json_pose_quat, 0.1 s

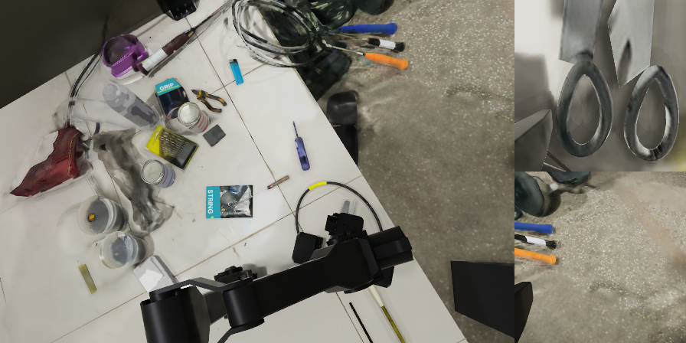R 345 -315 297, 77 -1 -64, -1 -100 1, 86. L 74 98 16, 2 -3 -100, -22 -98 2, 70. Camera 91 144 764, 22 18 -96, 4 -98 -18
{"right": {"position": [0.345, -0.315, 0.297], "rotation": [0.006, 0.906, -0.003, 0.424], "gripper": 0.086}, "left": {"position": [0.074, 0.098, 0.016], "rotation": [0.012, 0.994, -0.109, 0.011], "gripper": 0.070}}

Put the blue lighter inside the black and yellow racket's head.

{"left": {"position": [0.074, 0.098, 0.031], "rotation": [0.009, 0.994, -0.107, 0.011]}}
